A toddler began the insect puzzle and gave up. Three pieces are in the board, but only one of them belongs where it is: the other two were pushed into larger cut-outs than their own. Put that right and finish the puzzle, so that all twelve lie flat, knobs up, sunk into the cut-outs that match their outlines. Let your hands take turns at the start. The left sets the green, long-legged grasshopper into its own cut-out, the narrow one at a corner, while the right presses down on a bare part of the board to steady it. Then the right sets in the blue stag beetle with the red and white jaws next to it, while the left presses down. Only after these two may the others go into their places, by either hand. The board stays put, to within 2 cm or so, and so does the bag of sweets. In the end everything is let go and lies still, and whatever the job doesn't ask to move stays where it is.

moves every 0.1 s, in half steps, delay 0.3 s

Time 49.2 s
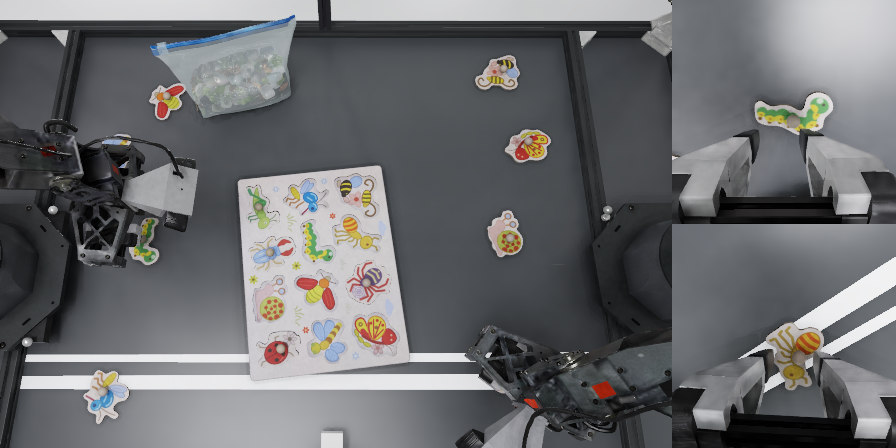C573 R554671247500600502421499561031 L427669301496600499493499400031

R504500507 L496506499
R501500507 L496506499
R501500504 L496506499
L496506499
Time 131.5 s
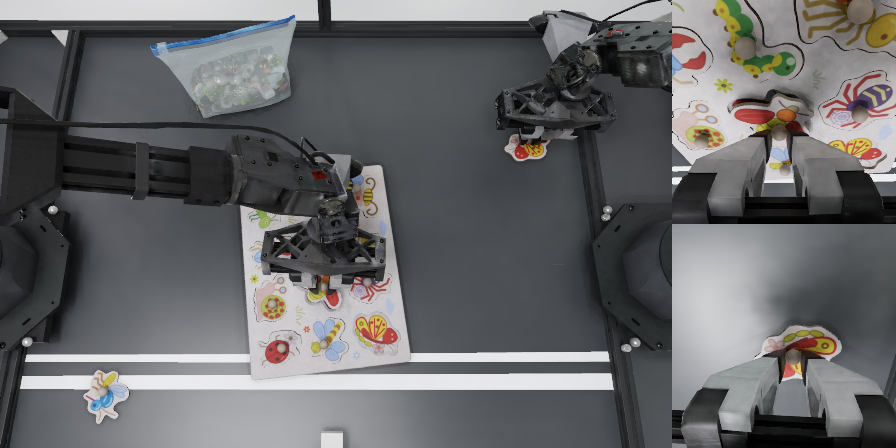C573 R573676338497600497600503497011 L493671278497595468600501492011

R504510496 L500502497500500500490
R504510493 L499506496
R504508493 L494510497500500503490
R503508494 L490510496
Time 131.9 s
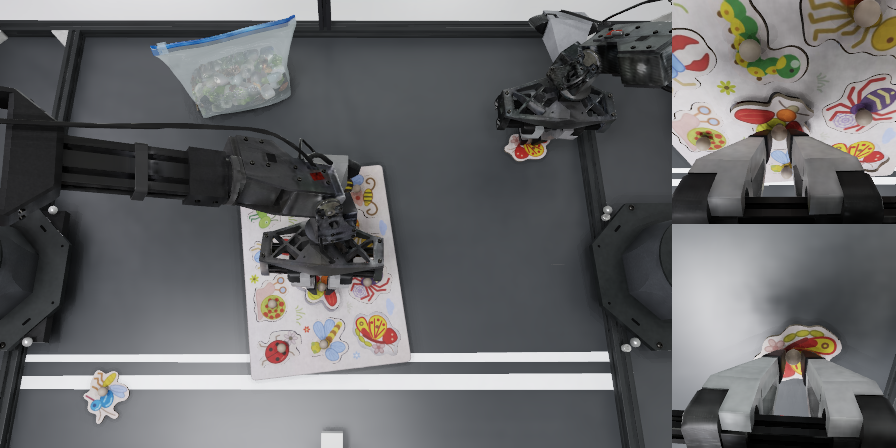C573 R573676338497600497600503497011 L493672278497595468600501493011

R504510496 L493506496
R504510493 L494506497
R504510493 L493506496
R503510494 L494506497
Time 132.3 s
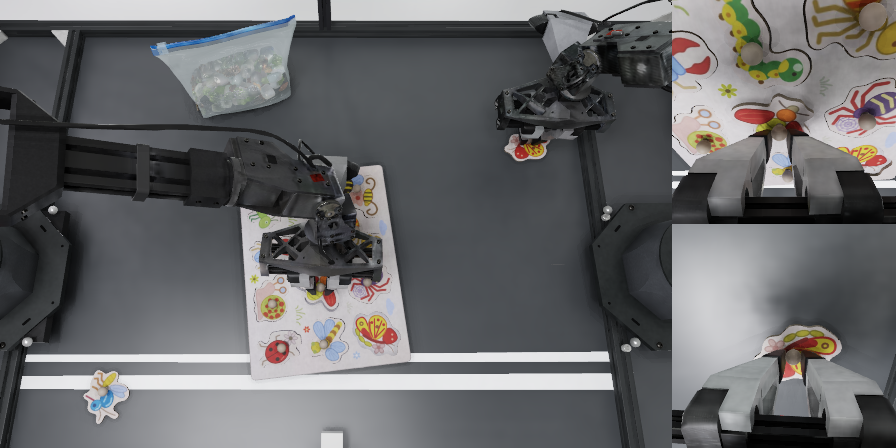C573 R573676338497600497600503497011 L492673278496595468600501493011

R506510494 L493506496
R504510496 L494504497
R503510494 L494504497
R504510493 L493506496
R503508494 L494506497
R503508494 L493506496
R503510494 L493506496
R504510493 L494506497
R504510496 L496506496
R504510496 L496504496
R504510496 L494506497
R504508496 L510482499500502497490
R503508494 L524460499501502490490
R503508494 L523460497501502490490
R503510494 L520464494500502492490
R504510493 L510480493500502494490
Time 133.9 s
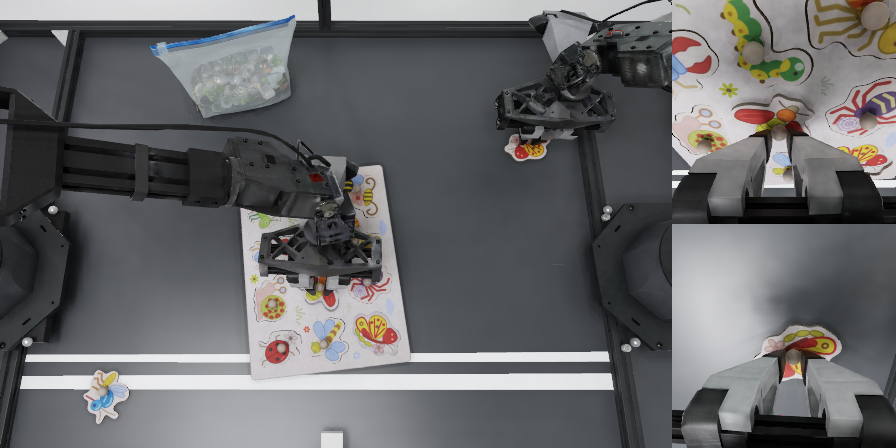C573 R573676338497600497600503497011 L492673278496595468600501493011

R504510493 L500496494501502499490
R503508494 L500500494
R504510496 L500500492
R504510496 L499506493500502500490
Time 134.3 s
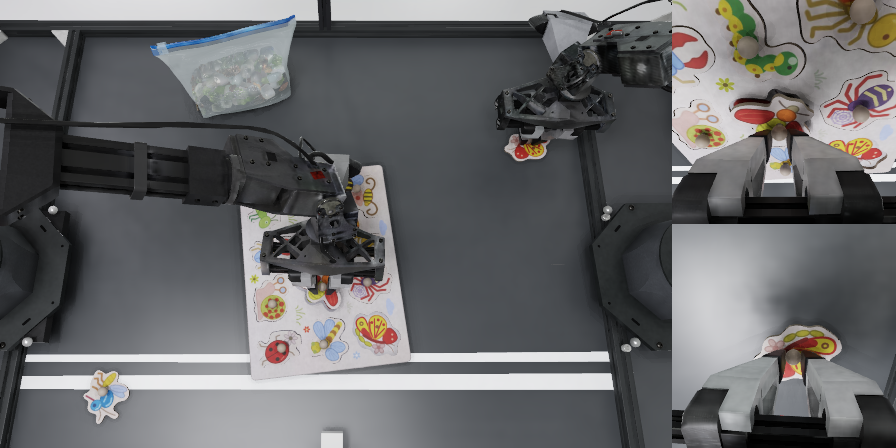C573 R573676338497600497600503497011 L493672278497595468600501493011

R504510493 L500506494499502501490
R504510493 L494510494499502504490
R503508494 L490510496
R504510496 L496504496
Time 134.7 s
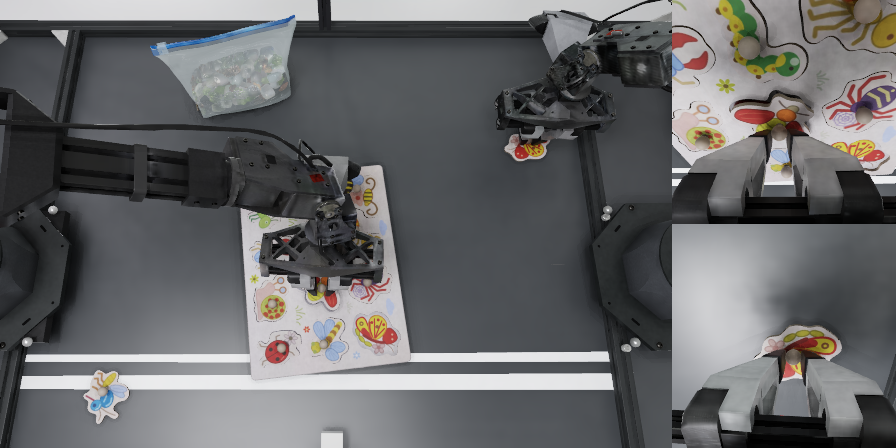C573 R573676338497600497600503497011 L493673277497595468600501493011

R506510494 L497502497
R504510493
R504510493
R504510496 L499500496
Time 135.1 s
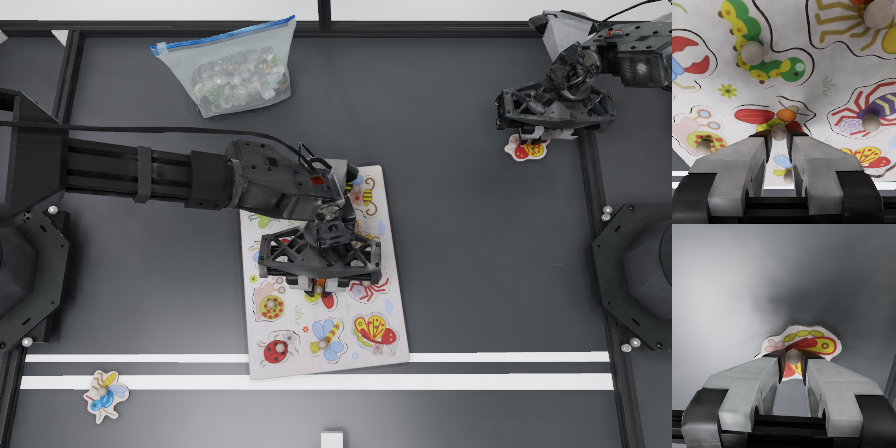C573 R573676338497600497600503497011 L492674277495594468600502492011

R504510496 L496502496
R504508496 L499500496
R503508494
R504508493 L499500496
R503510494 L499500496
R504510496 L499500496
R504510493
R504508496
R503510494 L499500496
R504510496 L510484496500500497514
R503510494 L523468500501500493509
R504508493 L523468500503500492513
R504508496 L524466502501500490506
R504510496 L520464503500498492510
R504510493 L517460503501498493507
R497492503501500501490 L513446501501500493500
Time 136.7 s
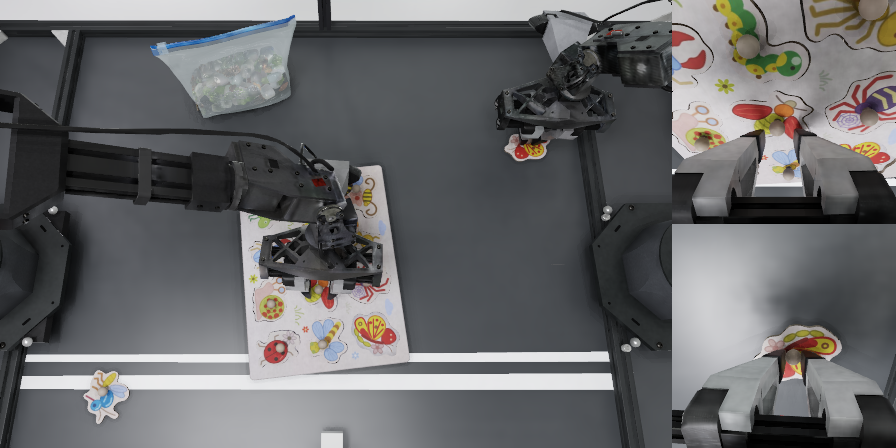C573 R573676338497600497600503497011 L492673277495595468600502491023

R493474513506500503490 L508436500501500490500
R490462504 L469434480504538482500
R484450498 L429438466509574475500
R456446462504472501490 L389452444511600475500
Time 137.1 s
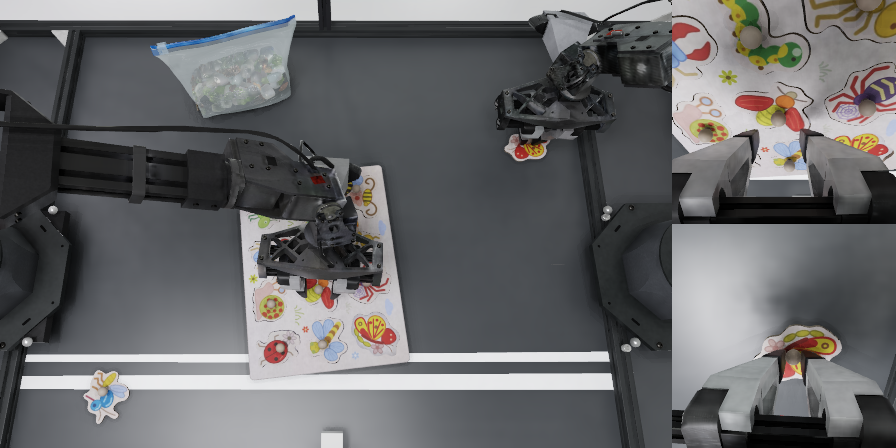C573 R573676338497600497600503497011 L492670276495595468600502491031

R431444425501446501490 L369466436511608475500
R409452393501428501490 L363472433511610475500
R402458381501426501490 L360478436511610475500
R395464376504426501490 L363482436510616476500
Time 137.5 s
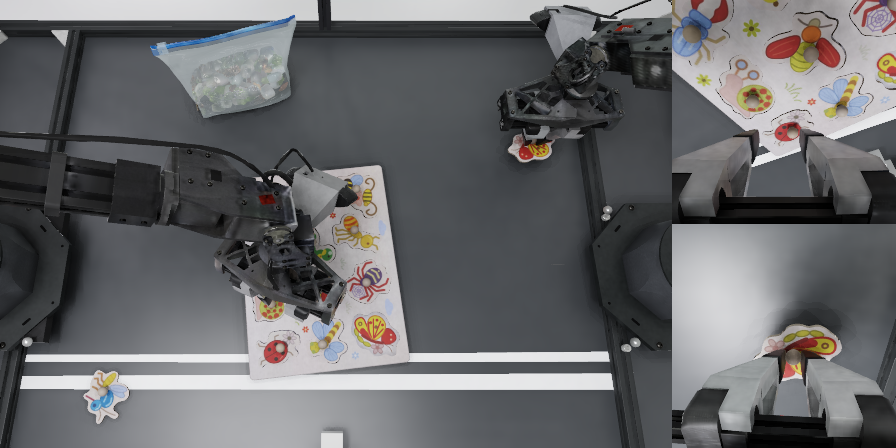C573 R570670334498600497600502506011 L477662270493596474584492446032

R389464376503428503490 L366488436509622477500
R386466376504428504490 L376496443510624479500
R388472375503428503490 L386502447509626480500
R389476374501424501490 L410510460509620483500
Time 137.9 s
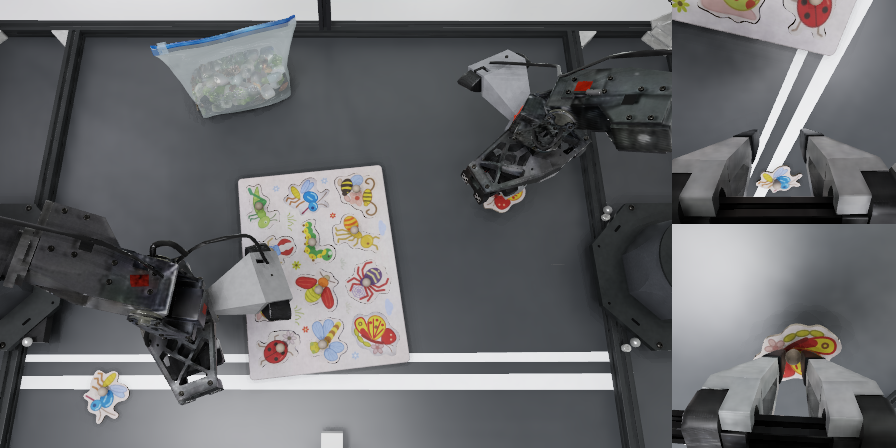C573 R554664312501600496587501549011 L451659258491598485524488404032

R386478374501422501490 L428514467510614484500
R386482371500414503490 L451520479510598487500
R386484371500408503490 L466522486507586490500
R395490379499400501490 L476534493504548493500
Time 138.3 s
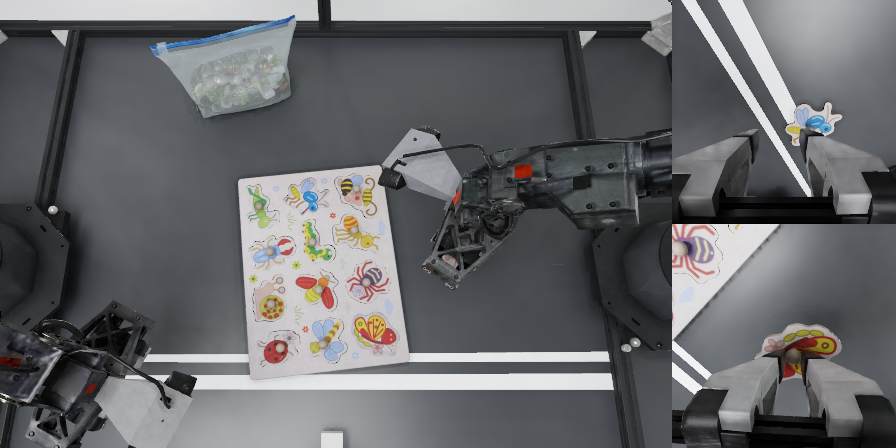C573 R535660289503600498556500583011 L431660250494600496447493415032

R402494389497394503490 L477546497503518497500
R425500422497402503490 L483540497
R447506449496412501490 L487534499
R466518480496448504490 L496520499
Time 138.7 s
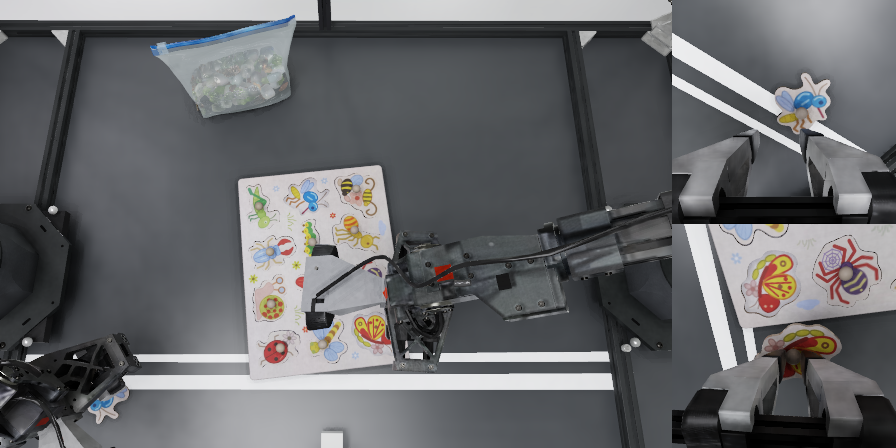C573 R518660267505600500498500600011 L424664248499600501415499447032

R477532500497478506490 L500512500
R484526507497494506490 L501506501
R493522510 L503504500
R496508507 L503506500
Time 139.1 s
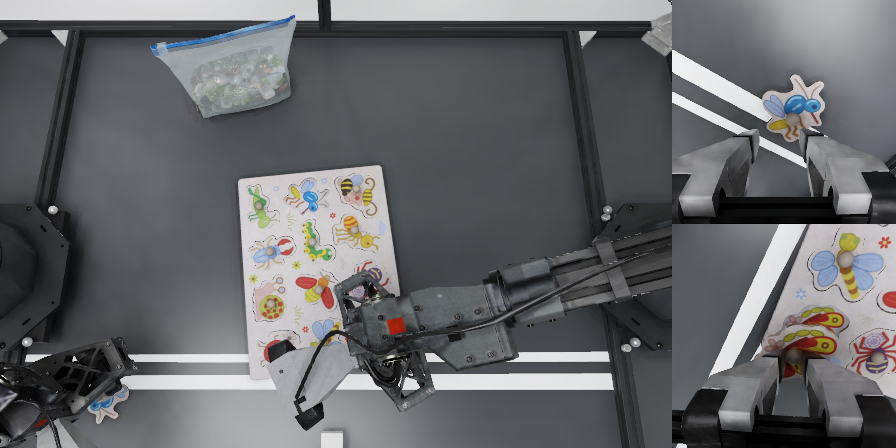C573 R511665258506600500452502588011 L422669247499600501414500449032

R497500503 L503506500
R497496500 L504504499
R496494499 L504504499
R497494500 L503504500
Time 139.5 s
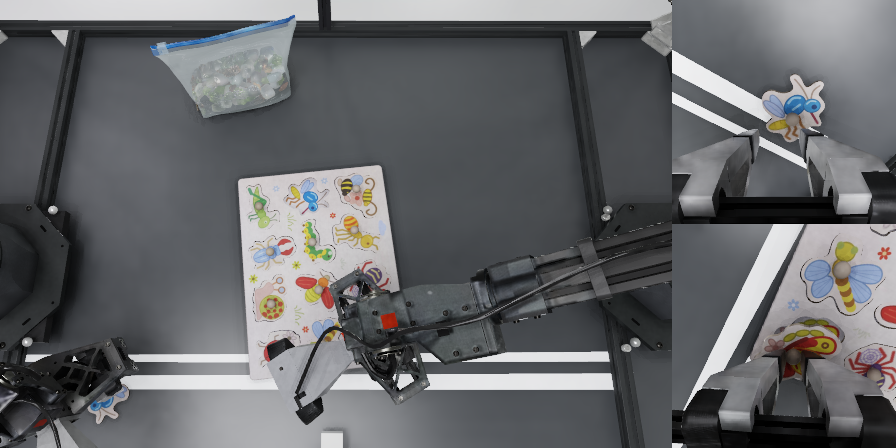C573 R510669260505600500451502587011 L422669247499600501414500449032

R496494499 L503504500
R494492500 L503504500
R496494499 L503504500
R496494499 L503504500
R496494499 L504504499
R496492499 L504504499
R496492499 L504504499
R496492499 L503504500
R496504504 L500512497
R494512511500504503490 L499518493
R496518513 L494526491
R496518510 L492528491
R499516507500502500490 L492528494500498500494
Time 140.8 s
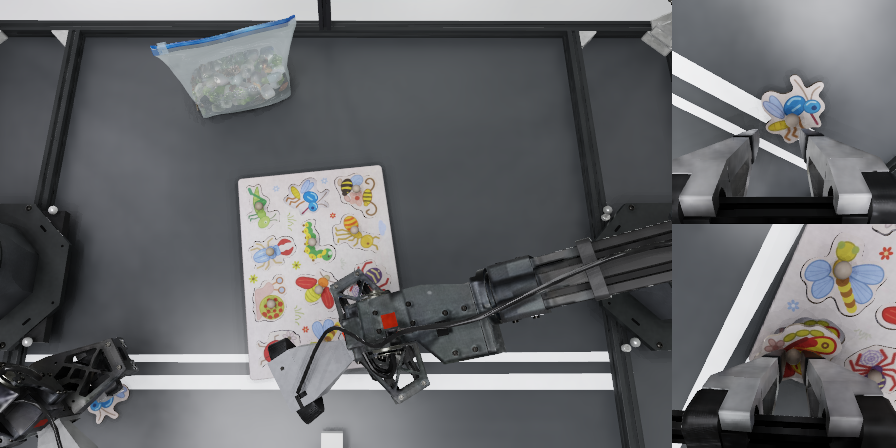C573 R510670260505600500451502587011 L422670247499600501414500448032

R501516504500502497490 L492528497500498500494
R500508503 L493524499501498501491
R500502503 L493520501503498503494
L496514501503498503494
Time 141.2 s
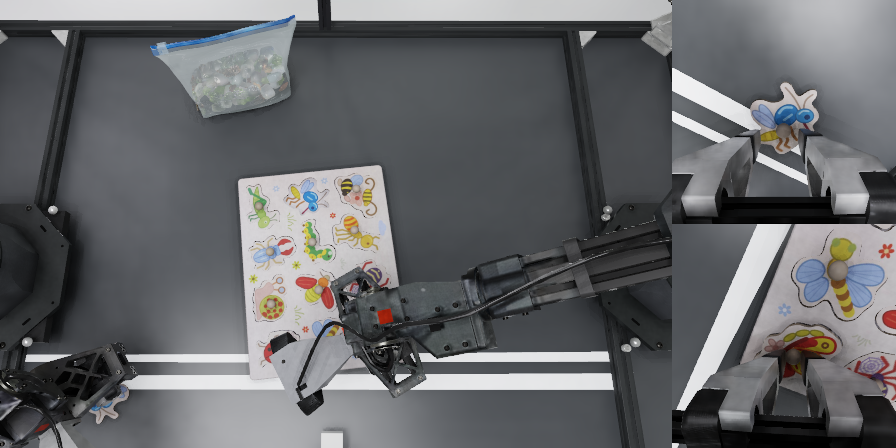C573 R510674261505600500452503587011 L420674246499600501414500448028

L499510501
L500508503501500501480
L500508503501498501481
L500508503501498501490
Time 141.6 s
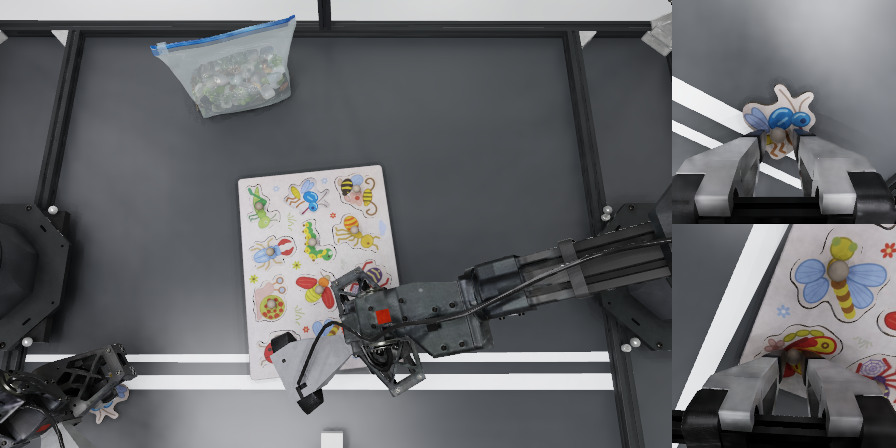C573 R511675261506600500452503587011 L419676246499600502414500449020

L499510504503498503490
L499510504501498501490
L500508503
L500508503
L501508501
L500508503
L500508503
L500508503
L500508503
L500508503
L500508503
L500508503
L500508503
L499510504
L499510504
L500508503
R492488500500500503514 L509492494499498499490
R483474497499500507508 L516476487497498497490
R484472498499500507512 L521462493
R484472498499500507506 L525454500
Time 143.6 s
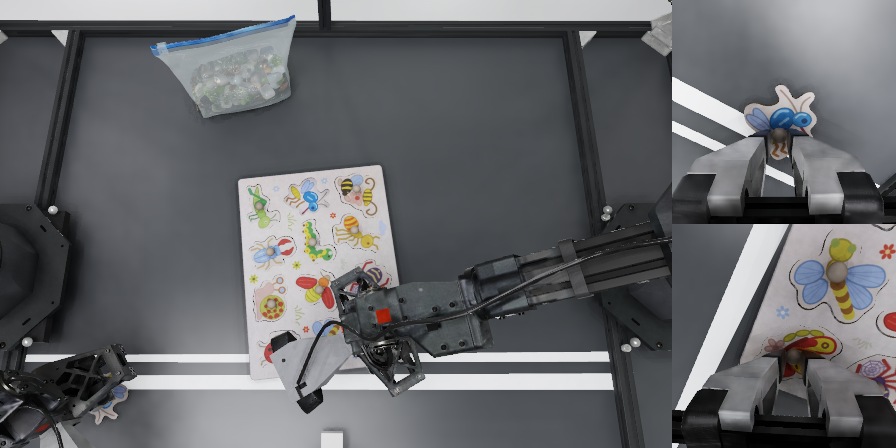C573 R510675261505600500452503588012 L419676246499600501414500449011

R484466498499500507510 L548456537499482499490
R486462500500500506507 L570456571499466499490
R490444499499500507500 L593464602500454500490
R494430497499500507500 L601470614501454501490
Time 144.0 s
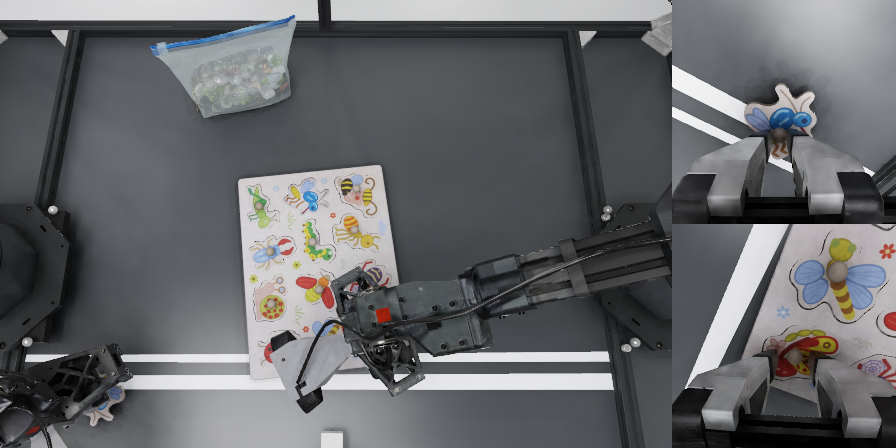C573 R510675261506600500452503588026 L420670247500600501414500449011

R535418504499508507500 L610476619500456500490
R579418512500516506500 L615478619500456500490
R623432522501522504500 L618480619499456499490
R647448526503522503500 L618482619500456497490
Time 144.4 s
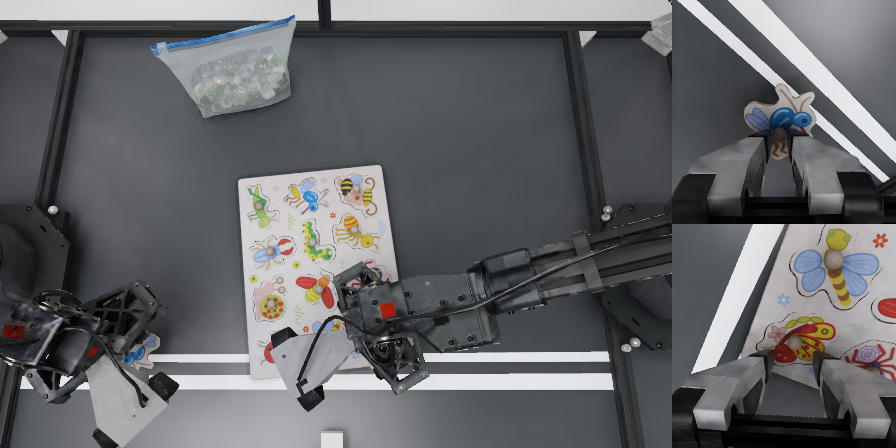C573 R512670262506600500453503588031 L434664263498600501428499430011

R654456528501524504500 L618486622500456497490
R654462528500526506500 L620486624500454497490
R634470525500526506500 L618492625500450497490
R616478520501524504500 L620492627500448497490
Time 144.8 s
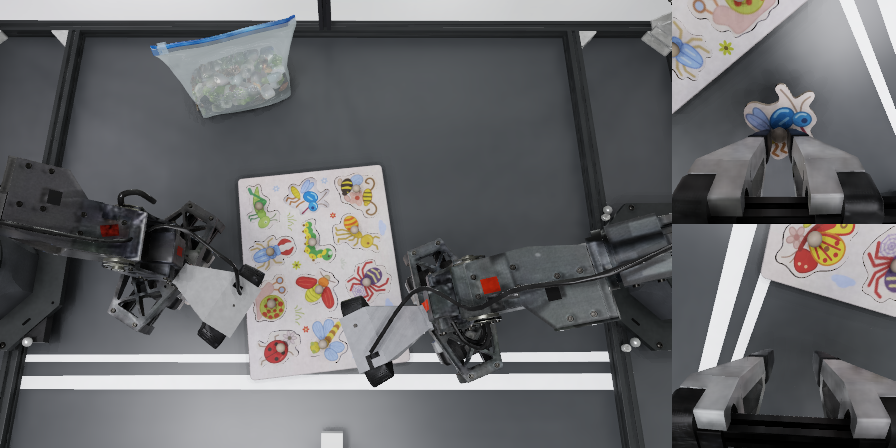C573 R533660267505600500465502594031 L452662283498600500449499414011

R583488516501516501500 L614496621500442497490
R558492510 L608498615500438497490
R528496503 L591508592501432496490
R513498501 L577516575501426496490
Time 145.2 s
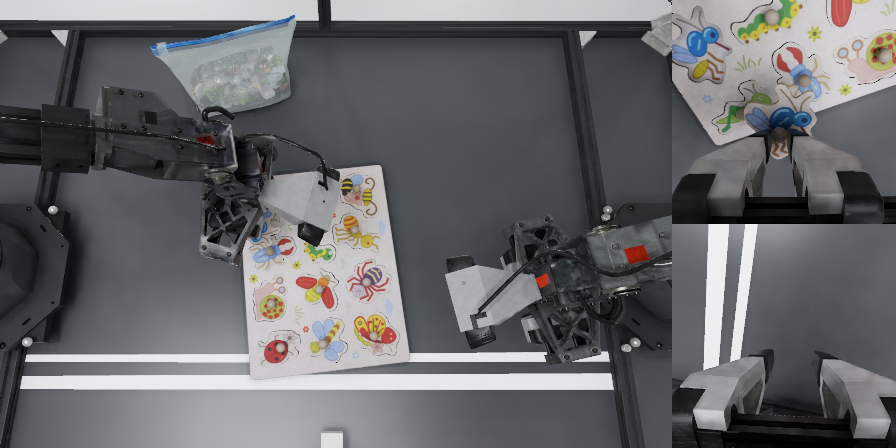C573 R556655271501600500481501598031 L471661303497600500476499403011

L548530540501452496490
L527538516501478496490
L517532503503494494490
L511522500
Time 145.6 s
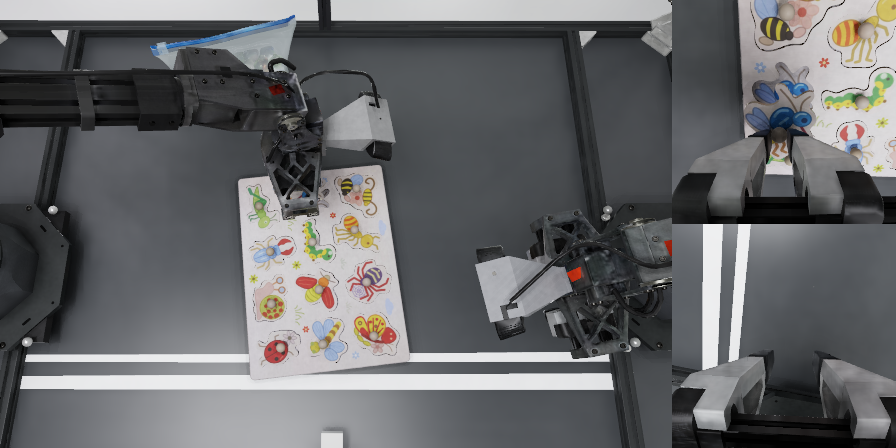C573 R561654272501600500482500598031 L484665316497600499516500401011

L507510501
L508502500
L508496503
L507496504
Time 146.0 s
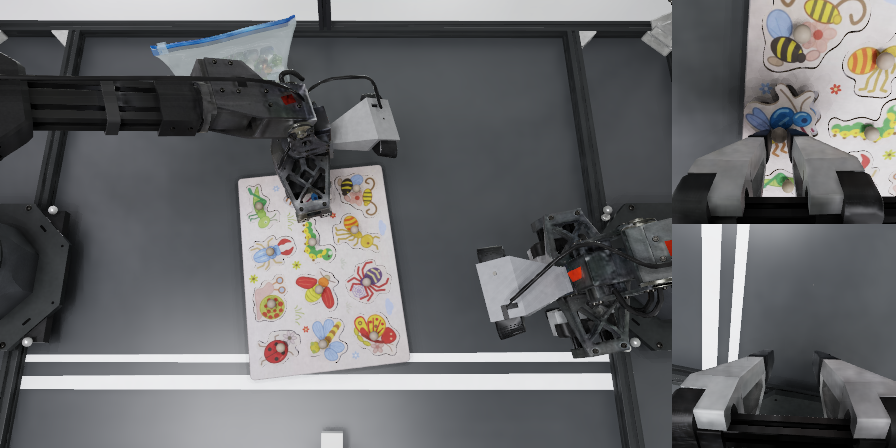C573 R561654273501600500482500598031 L486671317498600500521500402011

L504498504
L507496504
L506496503
L503498503
L504498504
L504496504
L503496503
L504498504
L506496503
L506496503
L501496499
L497496494500496497490
L499496496501496496490
L501498496501496496490
L501500499
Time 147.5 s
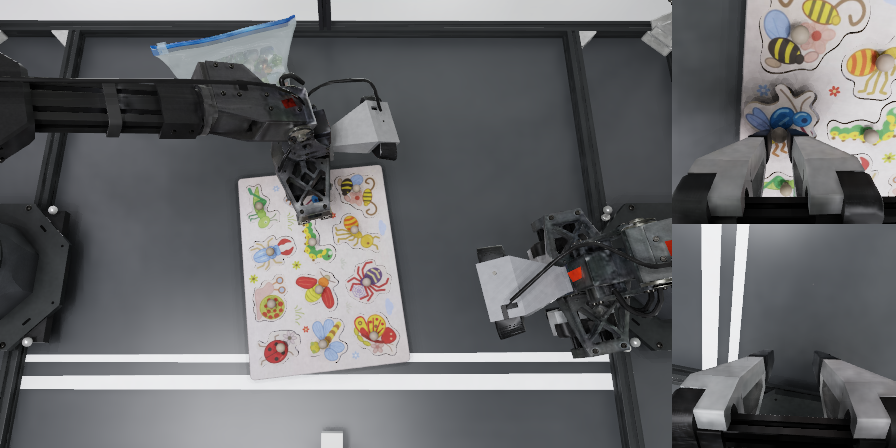C573 R561654273501600500483500598031 L486672316498600500522500402011

L503502500500498500490
L501500501
L501500501
hold
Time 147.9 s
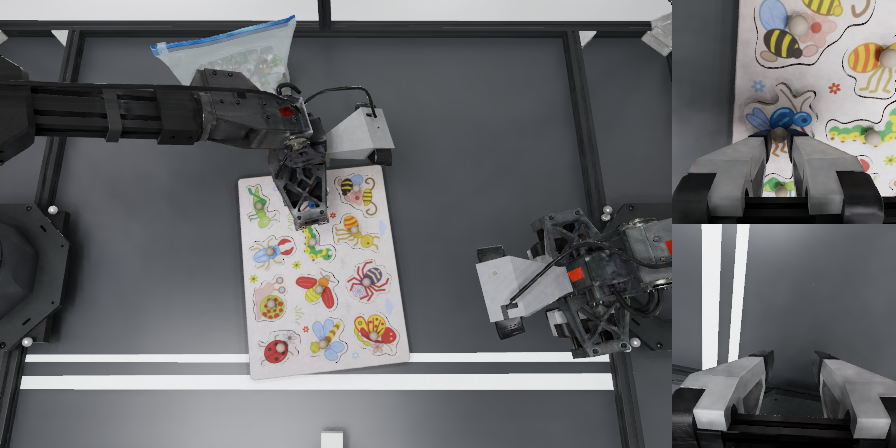C573 R561654273501600500483500598031 L485674315498600500523500403011

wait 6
L513480504500500494490
L523460506503500489490
L524458507503500489490
L521458507503500492490
L510478504501500496490
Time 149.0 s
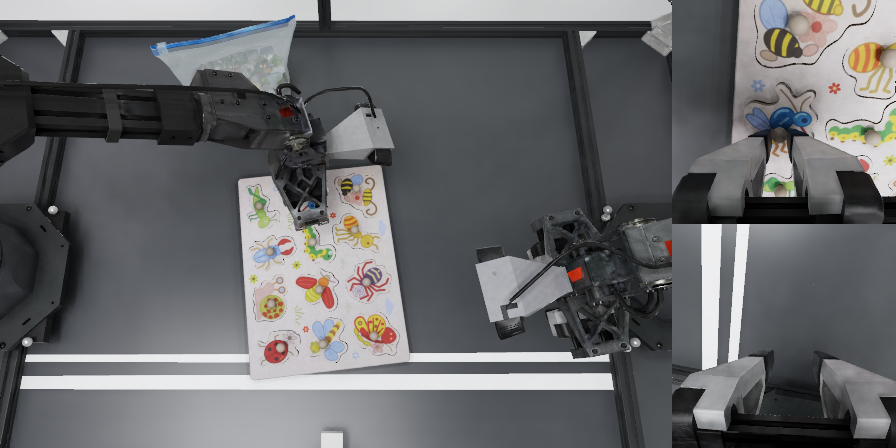C573 R561654273502600500483500598031 L485674315498600500524500403011

L500494500501500499490
L501498499
L501500499
L500504500500500500490
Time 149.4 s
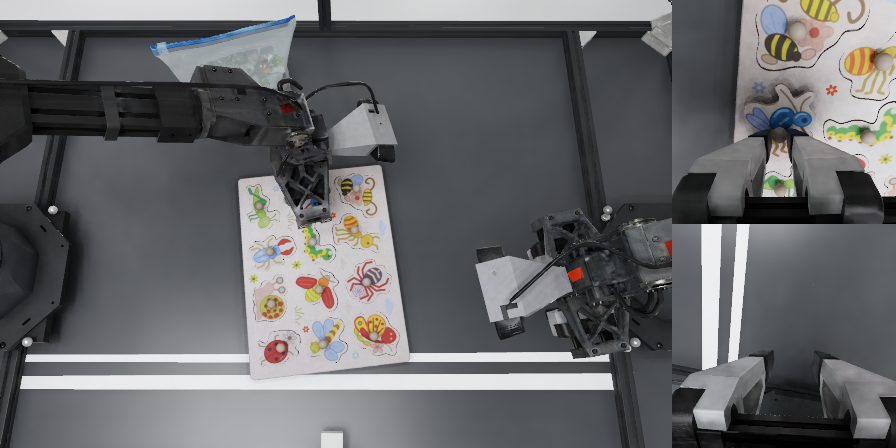C573 R561654273502600500483500598031 L486672315499600500524500403011

L497506500
L496508499499500501490
L496506499
hold
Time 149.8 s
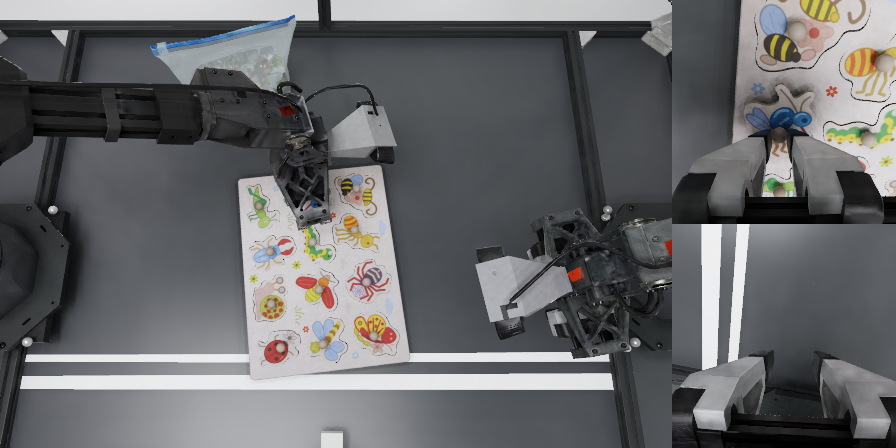C573 R561654273502600500483500598031 L486673315499600500524500403011

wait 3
L510480504501502496490
L520460509503500492490
L518458510503502492490
L515458513504502490490
L506476506501502493490
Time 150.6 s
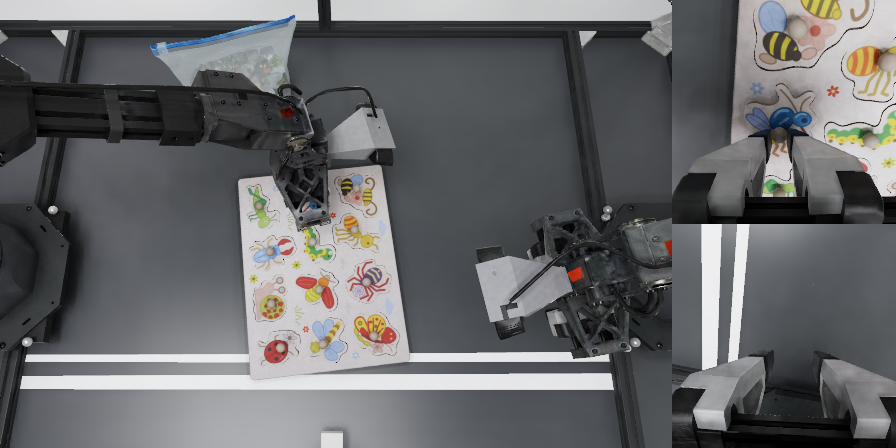C573 R561654273502600500483500598031 L486674315498600500524500403011

L499494501500502497490
L496500499
L497500500
L499502501500500500490
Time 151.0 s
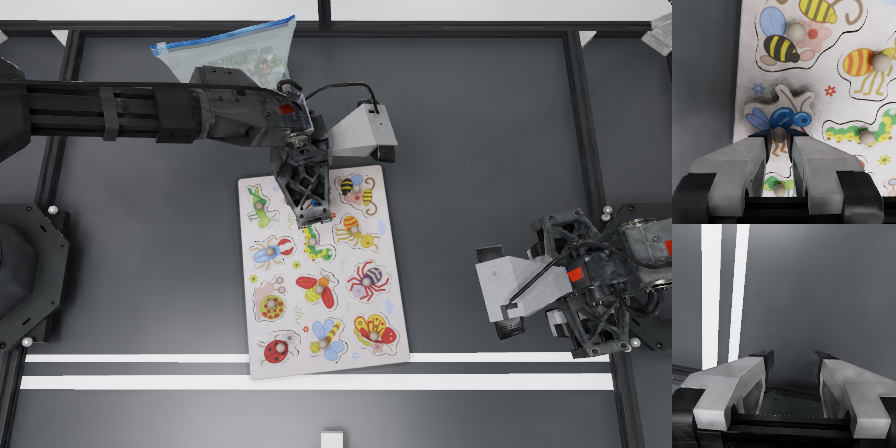C573 R561654273502600500483500598031 L486672315499600500524500403011

L500504503500500503490
L497504503
L499502501
hold
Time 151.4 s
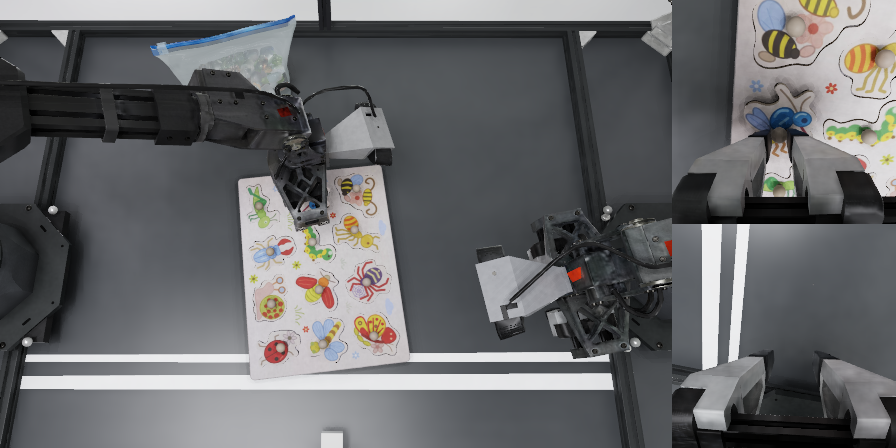C573 R561654272502600500483500598031 L485673315499600500524500403011

hold
L500496503
hold
hold
L503496503
L501496501
L500496503
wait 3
L501496501
L501496501
hold
L510484504501502496514
L518470507501500493509
L518470507501500493513
L518470507501500493506
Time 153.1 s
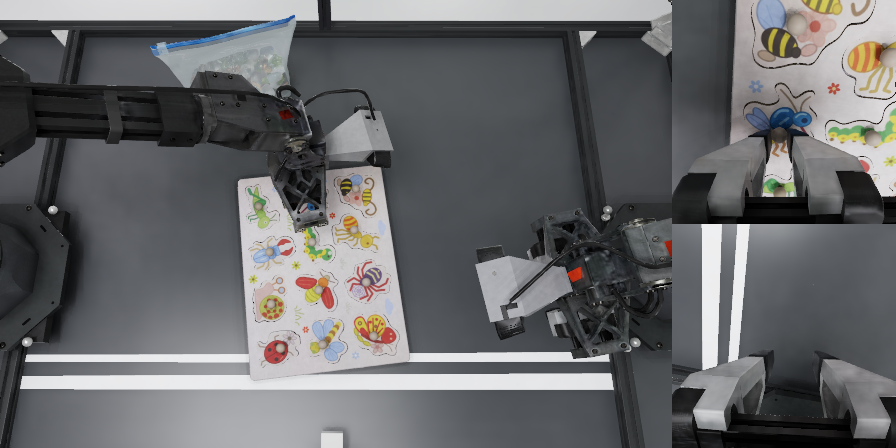C573 R561654272502600500483500598031 L485674315498600499524500403012

L517466506503500492509
L514462506501500493506
L510452504501500493500
L506444503501500493500
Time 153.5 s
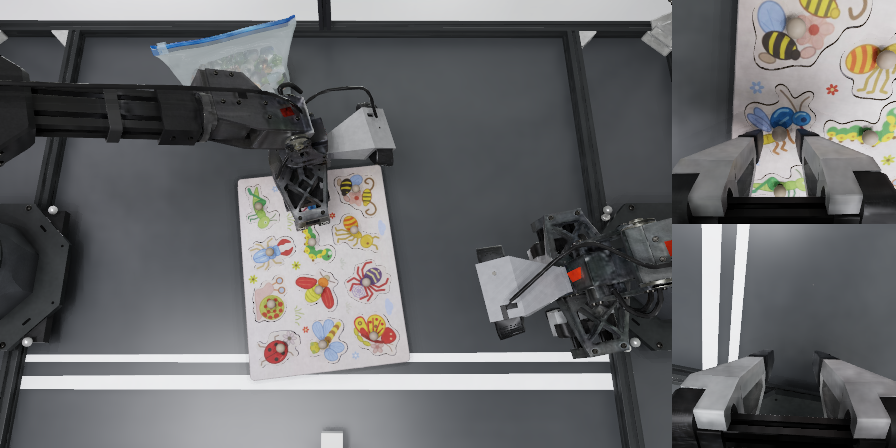C573 R561654272502600500483500598031 L485673315498600500524500403027

L470438493501500496500
L432436483
L388450470500500500500
L366462464500500503500
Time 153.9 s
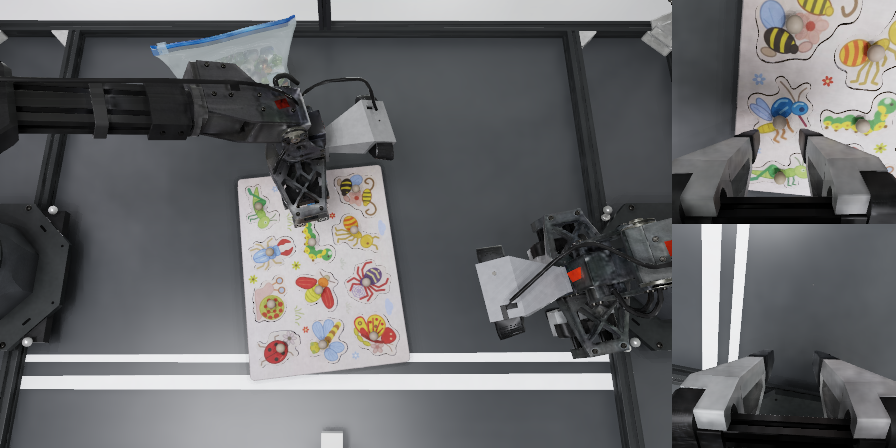C573 R561654273502600500483500598031 L485668314499600500524500403031

L359470462
L357474461
L359480462500500500500
L362486462
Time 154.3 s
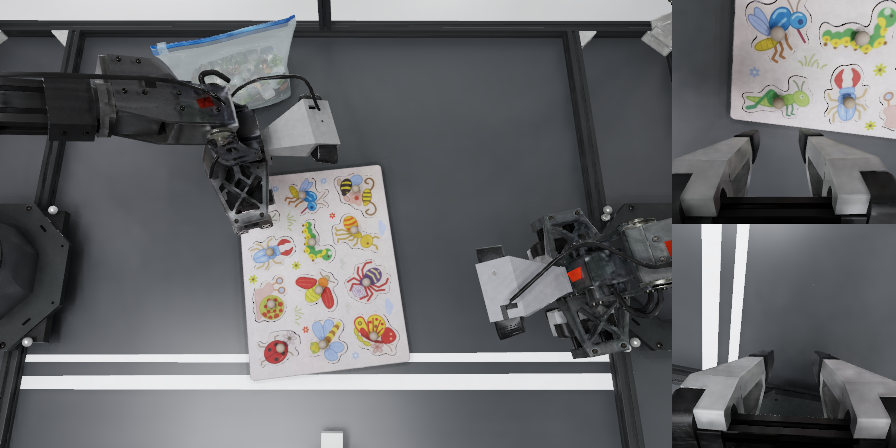C573 R561654273502600500483500598031 L465659309498600500524500403031

L380492470
L397494475500498503500
L428498484
L451500490
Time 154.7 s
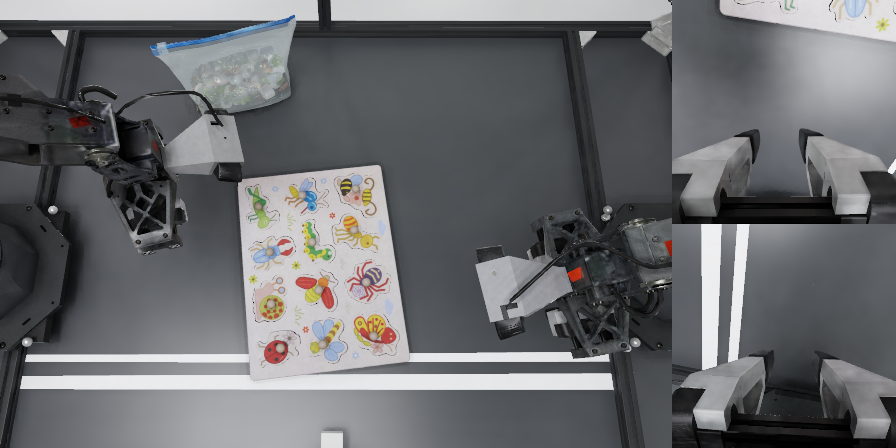C573 R561654273501600500482500598031 L441655302498600500523500403031

L473504496
L486506500
L494506503
L496506501
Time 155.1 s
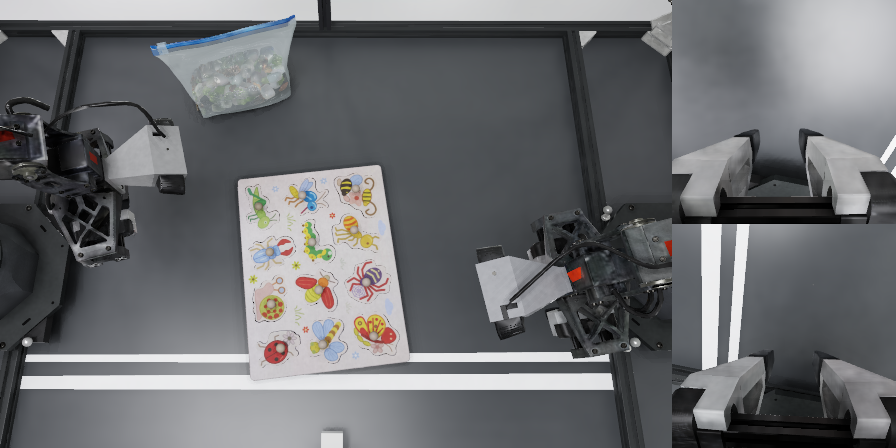C573 R561654273501600500482500598031 L429654299498600500523501403031

L497506503
L494506503
L497506503
L497506503
L497506503
L497506503
L497506503
L497506503
L497506503
L497506503
L497506503
L497506503
L497506503
L497506503
L497506503
L499506501
L499504501
hold
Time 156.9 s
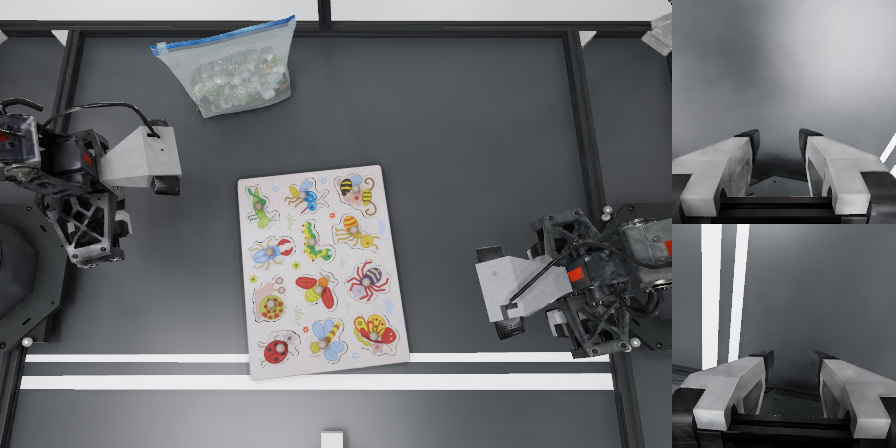C573 R561654273501600500483500598031 L428654299498600500523501403031

hold
hold
hold
hold
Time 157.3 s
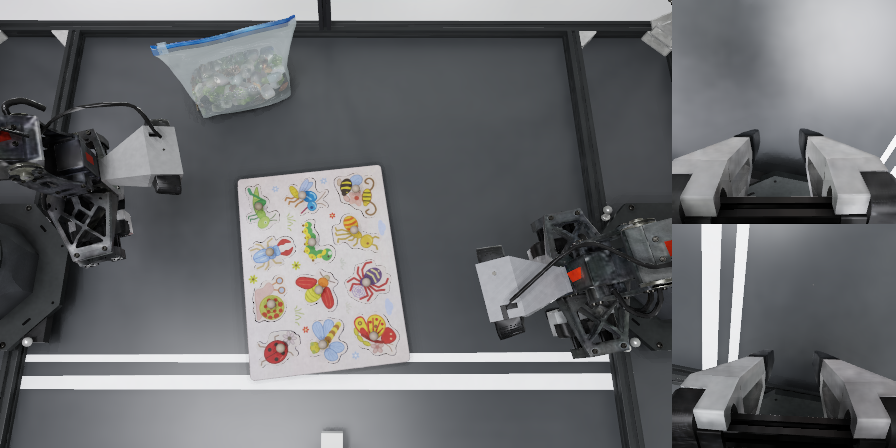C573 R561654273501600500483500598031 L428654299497600500524501403031

done
